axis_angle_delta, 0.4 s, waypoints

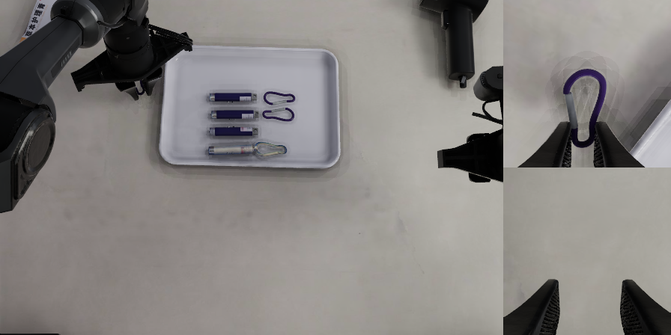R 257 -289 136, 27 1 -96, 5 -100 1, 37. L 400 163 35, -7 2 -100, 42 -91 -4, 13. Camera -6 11 856, 33 -1 -94, 1 -100 1

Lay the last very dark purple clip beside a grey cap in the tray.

right position: 0.0 0.0 0.0; rotation: 0.53 0.69 -0.48 0.1; gripper: 3.8
left position: -1.2 -9.0 2.4; rotation: -0.05 -0.08 -1.00 52.6; gripper: 0.8
